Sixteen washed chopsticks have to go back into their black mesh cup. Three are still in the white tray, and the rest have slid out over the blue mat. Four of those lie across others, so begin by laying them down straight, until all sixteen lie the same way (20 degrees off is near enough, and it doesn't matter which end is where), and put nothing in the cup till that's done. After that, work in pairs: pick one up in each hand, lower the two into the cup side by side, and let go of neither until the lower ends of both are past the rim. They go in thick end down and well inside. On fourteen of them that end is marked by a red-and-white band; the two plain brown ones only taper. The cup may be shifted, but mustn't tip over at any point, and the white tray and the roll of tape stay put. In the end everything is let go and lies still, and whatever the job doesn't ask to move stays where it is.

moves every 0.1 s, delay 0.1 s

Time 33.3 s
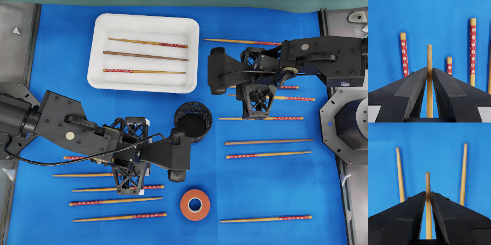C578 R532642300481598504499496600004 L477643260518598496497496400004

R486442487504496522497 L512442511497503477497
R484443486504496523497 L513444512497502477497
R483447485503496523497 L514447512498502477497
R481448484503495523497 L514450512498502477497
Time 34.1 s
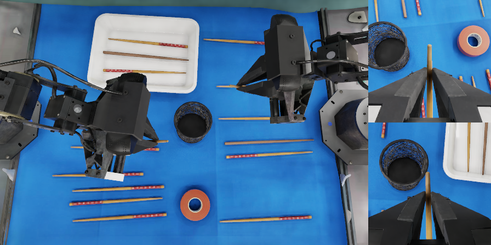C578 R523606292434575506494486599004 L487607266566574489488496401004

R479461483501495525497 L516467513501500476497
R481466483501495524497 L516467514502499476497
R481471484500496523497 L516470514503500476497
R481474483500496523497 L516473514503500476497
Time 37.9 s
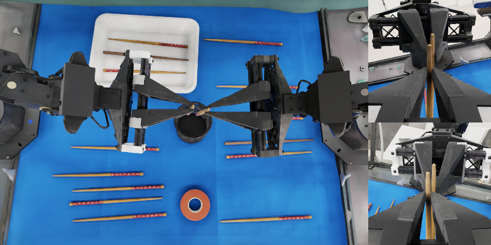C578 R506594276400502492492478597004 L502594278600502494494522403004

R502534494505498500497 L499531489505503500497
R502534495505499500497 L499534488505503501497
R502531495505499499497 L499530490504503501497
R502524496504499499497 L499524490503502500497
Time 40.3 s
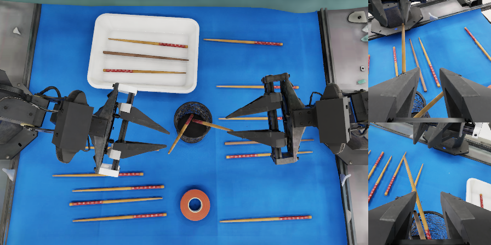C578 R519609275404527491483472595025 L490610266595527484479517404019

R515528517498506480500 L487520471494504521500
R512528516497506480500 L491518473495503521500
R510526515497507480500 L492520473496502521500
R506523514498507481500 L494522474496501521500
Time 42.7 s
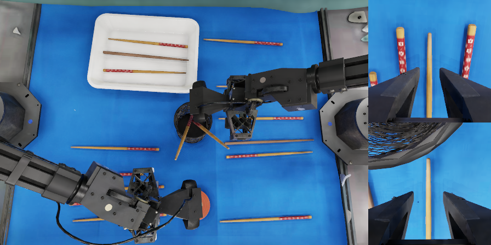C578 R531661291500600500497500600028 L478662236499600500508500400019

R499510502 L502507500
R501506501 L501504501
R501505501 L501503501
R502506501 L499505501
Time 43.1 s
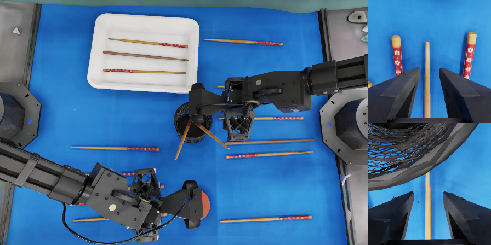C578 R531665291500600500497500600028 L479665236500600500508500400019

R501505501 L500502502
R500504501 L501502502
R499504500 L502503503
R499503499 L503501503
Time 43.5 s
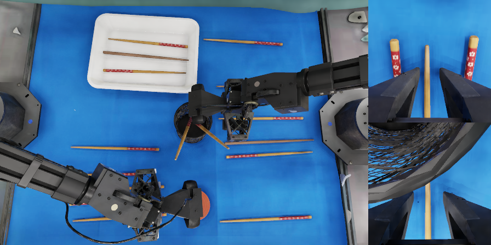C578 R531666291500600500497500600028 L479667236500600500508500400019

L502501503
L502501502
L502501502
L501501503
L502501502
L502501502
L502501503
L502501502
L502501502
L502501502
L502501502
L502501503
L502501502
L502501502
L502501503
L502501502
R499500500500500500486 L502501503500500500495
R499499500500501500486 L501502504500500500495
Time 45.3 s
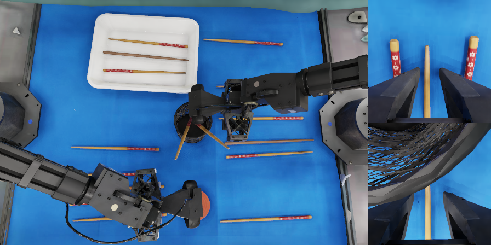C578 R531667291500600500497500600025 L479667236500600500508500400018

R500499500500500499477 L501502504500500500482
R500496501500501500484 L502501504500500500484
R499496501 L500501503500500500495
R500497501 L500501503
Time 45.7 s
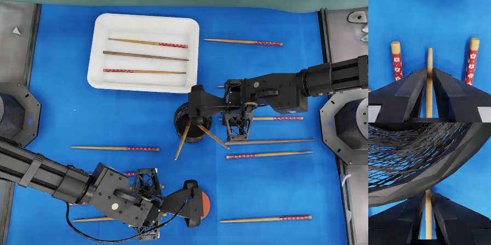C578 R531667290500600499497501600004 L479667236500600500508500400003

R499496501 L500501503
R499496501 L500501504
R499488500 L497493500
R498479500 L495485498500501501497
R496461501501500505497 L491464493498505497497
R491446501502500511497 L490445489496508492497
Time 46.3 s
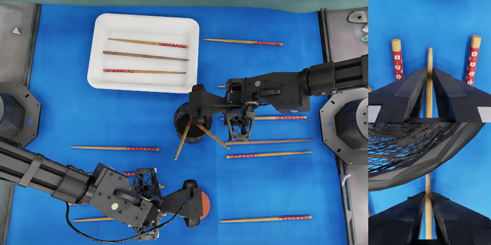C578 R532664290502600500497500600004 L478666236499600500507500400003

R490438500502499517497 L493429490493510485497
R490437498502498520497 L495424494492510482497
R491439495502497521497 L500423503491508480497
R490442493503496521497 L504424510492507479497
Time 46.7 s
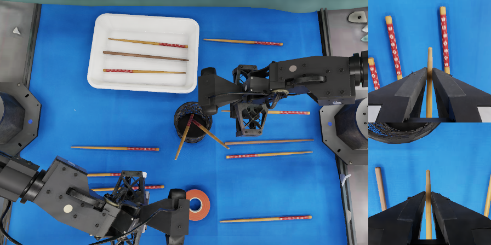C578 R529644291483599501497498600004 L475645233514599492495492400003

R490446493503496521497 L509427517492504479497
R489447493503496522497 L513430524493502479497
R489450494502496522497 L517437531494499479497
R488451493502496522497 L519442533495498478497
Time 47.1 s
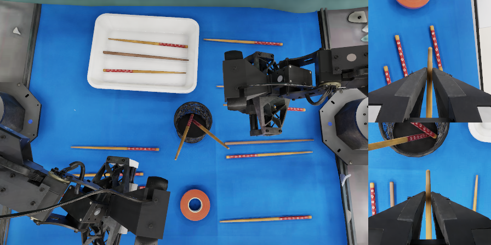C578 R526626289459591503494494600004 L478622237536591482486486402003

R487454493502497521497 L520447534496498477497
R487456492502496521497 L520452536498498478497
R486459492502496522497 L521455537499497477497
R486461492502497522497 L521459536499496477497
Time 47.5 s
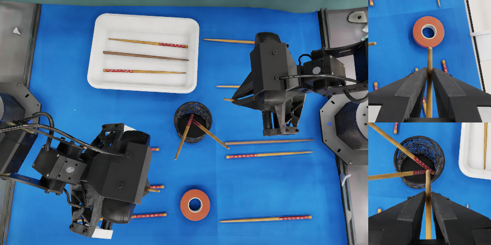C578 R522610287438578502492491599004 L484606247558578479483486402003

R486463491501497522497 L521463535500496477497
R486465491501497522497 L520467535501496477497
R486467491501497522497 L519471535503496477497
R487470492501497521497 L518474535504496477497
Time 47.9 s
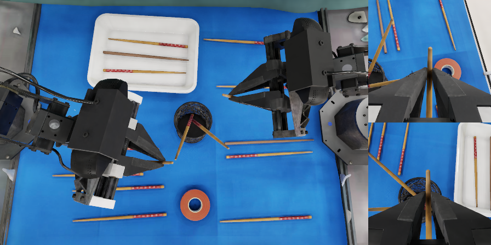C578 R517598284420560501492487599004 L491595258578560481483491402003

R486473492501497521497 L518477533504496477497
R487475492501497521497 L516480531505496478497
R491483493500498514497 L511485522503497485497
R491486492500497513497 L509489519503497486497
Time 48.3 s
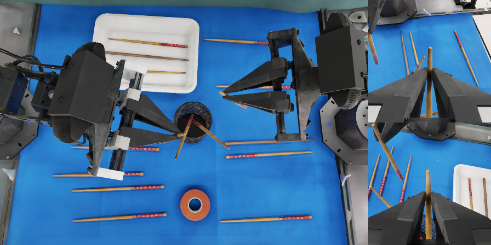C578 R513590282408539499492485599004 L497589267591540486485500401003

R491488493500498514497 L508489520503497485497
R491488494500498514497 L509491520504497485497
R491493494500498512497 L508494519505497487497
R491496494500499511497 L507496516504497489497
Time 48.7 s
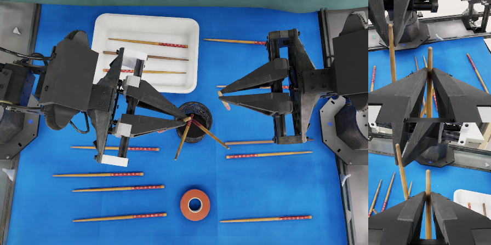C578 R511586280403524496492484598004 L499586272596524489488506401003

R492498494500499510497 L507499514504497491497
R493497494499499509497 L506498513503497491497
R494498495500499507497 L505498512502498492497
R494499496500499510497 L505499513503497490497
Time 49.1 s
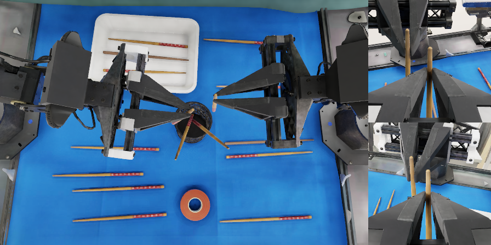C578 R508584279401513495493483598004 L501585274599513492490512401003

R494500495500499513497 L505500513505497487497
R495500496500499509497 L503500510504498490497
R497501497500499504497 L502499508502498495497
R499502498 L502499507
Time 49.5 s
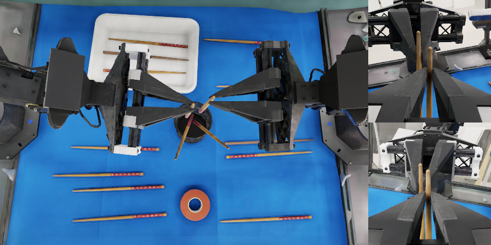C578 R507584278400501495494482598004 L501585276600502493493517402003

R499502499 L502501506
R499501499 L502501506
R499501498 L502501505
L501500505
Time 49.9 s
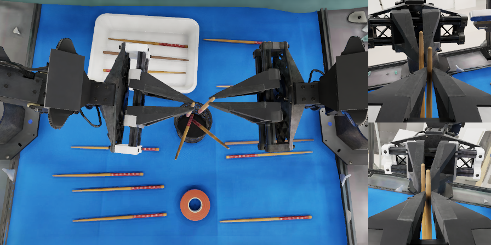C578 R507584278400501494494482598004 L502585277600501494493517402003

L501499503
L501499502
hold
hold
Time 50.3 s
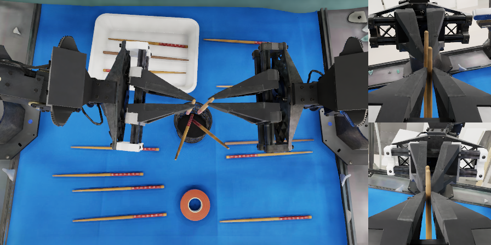C578 R507584278400501494494482598004 L502586278600501494494517402003

hold
R500512498502499500497 L500511498501501500497
R500524497504499500497 L500522497503501500497
R500535495506498500497 L499535495505501501497
R501539493506498500497 L499542493506502501497
R501531494505498500497 L499534492505502501497
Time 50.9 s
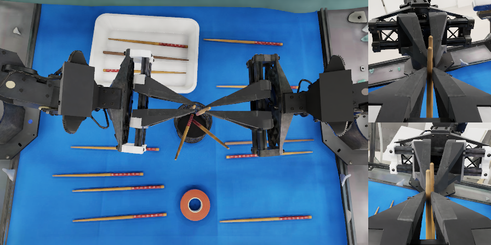C578 R506593276400501493493478597004 L502593277600501494494522403003

R501530495505499500497 L498533490505502501497
R501533496505499499497 L498535489505503501497
R501530496504499499497 L497532488504503501497
R502524497504499499497 L497526490503502501497
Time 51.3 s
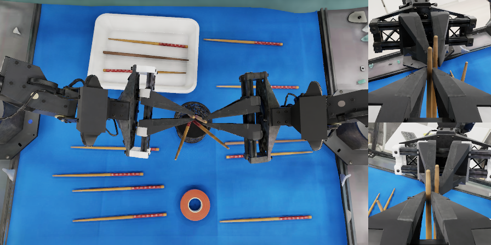C578 R506604274400502491491472596004 L503604276600502493493528404003

R501515498 L497517492
R501509499 L497512492
R502505499 L497509493
R502503500 L496506494
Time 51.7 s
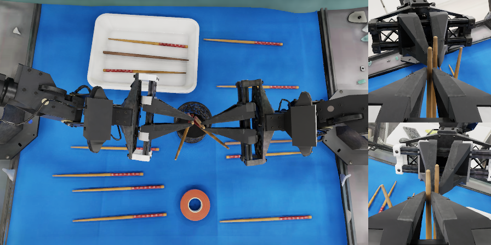C578 R506610274401503490490469595004 L503609276600503493492530405003

R501501500500500500516 L497504494500502501517
R501501501500500500516 L497504493500502501517
R502501501501500500512 L497503494500502501513
L497503494
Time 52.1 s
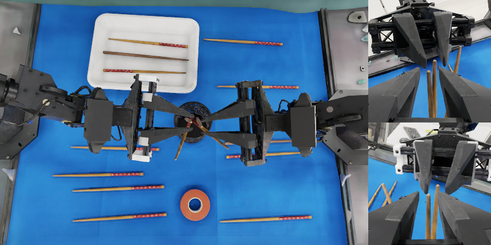C578 R506610273401503490490469595017 L503610275600503493492531405018

L498502495
L498500497
L498500498
R507492499 L492492498
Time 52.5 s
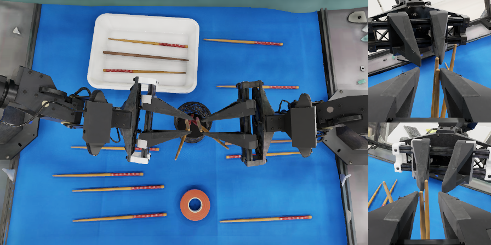C578 R507610273401503490490469594018 L502611274600504491491530405019

R514483498 L486484496
R516482495497499496500 L483483498501500504500
R514483493495498492500 L484487501502500507500
R517488484494496485500 L484497516502497513500
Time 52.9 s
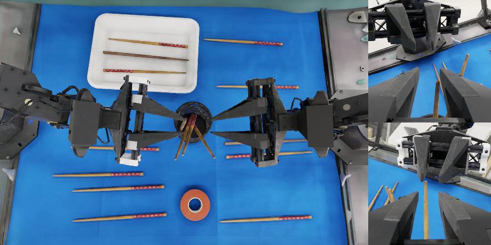C578 R511606273401505490489470595018 L498607273599507491489530405019

R521489474493494482500 L484504529502494517500
R519497465492492482510 L489512539502491519509
R517505461492491482510 L494515543502490518509
R510507471494493487505 L498511532501492513506
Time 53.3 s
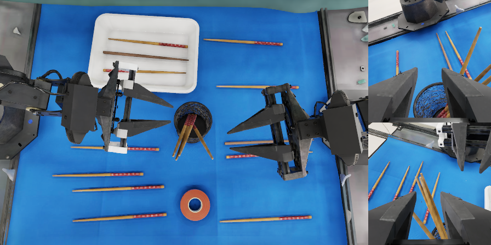C578 R518605265405525482477480595025 L492610281596528497488530405025

R507509472495494487500 L501509530501492512500
R507514470495494484500 L502511532500492514500
R505511474496495487500 L503507527500493510500
R504516473497496485500 L504512529500493512500
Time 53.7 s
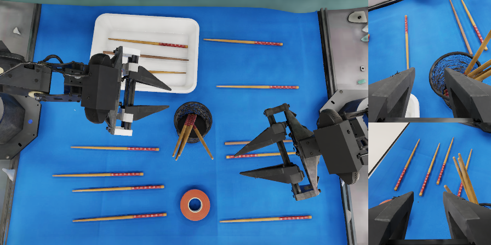C578 R523610255413541473467491594028 L491615290590544505491529405028

R504519471498496483500 L505516531499493515500
R503514477499497487500 L504512526499494512500
R503517476501497487500 L504513529499493512500
R503520474501498483500 L504516529499493515500
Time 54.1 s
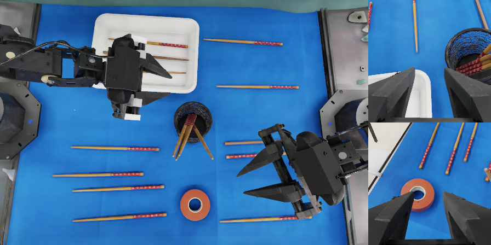C578 R525617247423555468462501593028 L491621298581558510493526404028

R504526471501498479500 L505521533498493518500
R504528470501499478500 L504522535498493519500
R503527472502501478500 L505522533497493519500
R504528473503502478500 L504521531497493519500
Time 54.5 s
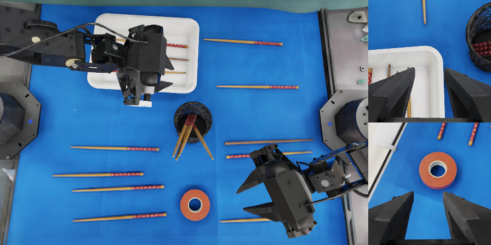C578 R527627239439573469463508592028 L492630307565575513495521402028

R503527474504503479500 L504522529497494519500
R503527477504504479500 L504521529496494519500
R502526479505505480500 L504521527495495519500
R502526480506506480500 L503521525495495518500
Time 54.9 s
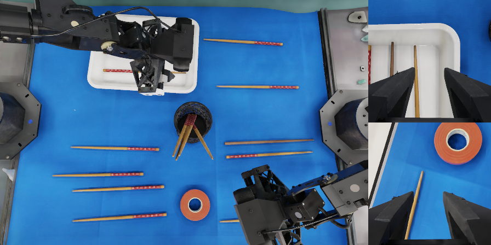C578 R529638231460588476470513595028 L492639315544589512497515401028

R502526481507507481500 L503521522495496518500
R502526483508507481500 L502522520495496518500
R501524487509508482500 L503521517494497518500
R501524489509508483500 L502521516494497518500
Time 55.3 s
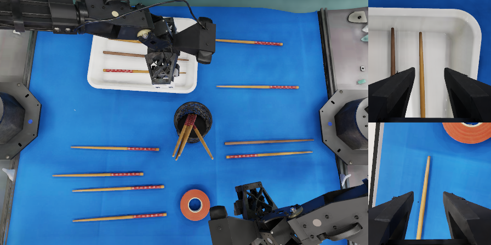C578 R531649226481597487482509598028 L492649320521597507498508400028

R500520493509508485500 L501516512494498516500
R499514495508508487500 L501510509495499514500
R499514497505505492500 L501511507497500508500
R499515497502502497500 L501514507499500503500
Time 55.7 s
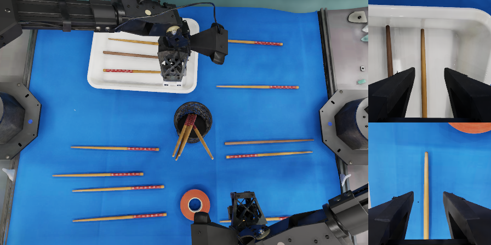C578 R531657224498600499493501600028 L492656322501600500499500400028

R498511497 L502510506
R498509496 L503508507
R499509497 L501508507
R500509498 L500507505
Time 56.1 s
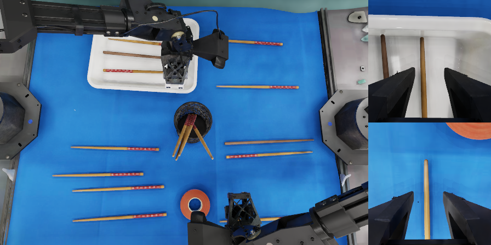C578 R531662224500600500494500600028 L493661323500600500499500400028

R501507499 L500506506
R502507499 L498506505
R502504499 L498502505
R500503500 L499502505
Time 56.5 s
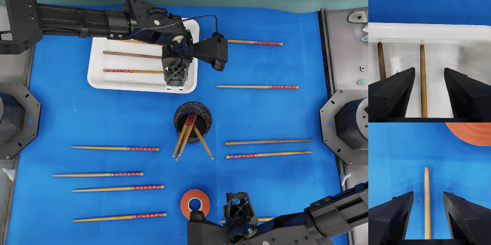C578 R530665223500600500494500600028 L493665323500600500499500400028

R500504500 L501503504
R499502500 L501503503
L501501503
L501501504
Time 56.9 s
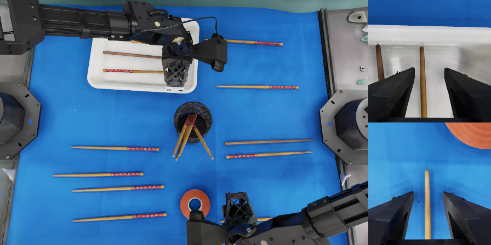C578 R530667223500600500494500600028 L493666323500600500499500400028

L501501503
L501501503
L501501503
L500501503
L500501503
L500501503
L500501503
L500501503
L501501503
L500501503
L500501503
L500501503
R500499501500500500486 L501501505500499500486
R499498501500500500486 L501501507500499500486
R500499501501500499478 L500501506500500500477
R500498501501500500484 L500499506499500500484
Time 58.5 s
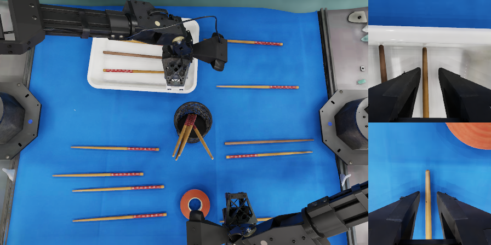C578 R530667223500600500494500600010 L493666323500600500499500400011

R500500500500500500495 L500500500500500500495
hold
hold
hold
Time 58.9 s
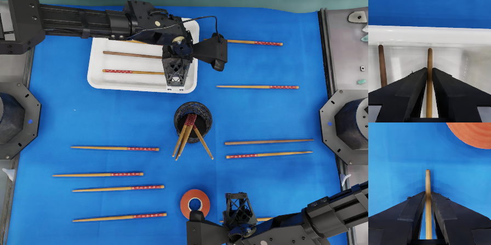C578 R530667223500600500494500600004 L493666323500600500499500400003

hold
R500493499 L500494500
R500488499 L500488501
R503480501 L498479500
R503472500 L497471501
R505455501496497506497 L497451500502500493498
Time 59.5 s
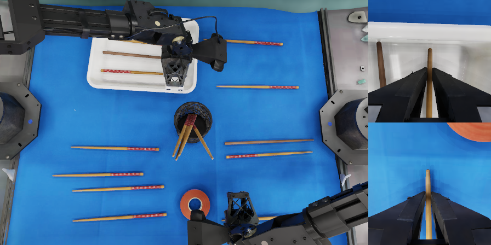C578 R532665224502600501494499600004 L492665323498600500499500400003

R508442503494495509497 L494437500503499489498
R508432508491493515497 L495425496505499483498
R508430513489493518497 L495422494506499479498
R503430518489494521497 L497423489507501476498
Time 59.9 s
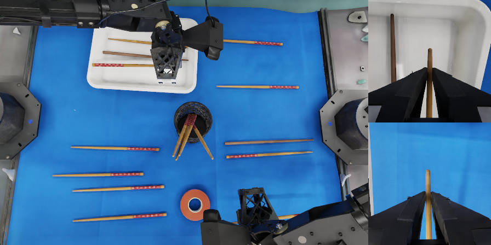C578 R534647226490599493488506599004 L490647322510599504500504400003

R500432524490496522497 L499425483506502476498
R494434530491498523497 L502430478506503476498
R491436533491499524497 L504434477505503477498
R487441537493502524497 L506438475505504476498
